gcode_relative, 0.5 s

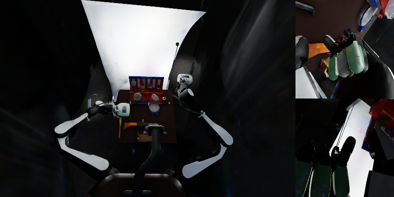R 528 -235 263, 28 59 -75, -95 29 -12, 28, tips 46 98 68, 47 46 72, 21 76 6, 35 74 -11, 48 72 -25. L 424 150 60, -20 -5 -98, 15 -99 3, 29, tips 31 -97 73, 31 -42 75, 20 -73 13, 36 -71 1, 49 -73 -16. Camera -101 -20 1123, 54 0 -84, 0 -100 1

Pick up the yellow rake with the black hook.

T1 G91 G1 X0.0 Y0.0 Z0.0 A0.0 B0.0 C0.0 S34.2
T2 G91 G1 X-1.6 Y19.0 Z-2.6 A0.8 B-1.1 C-4.1 S36.9
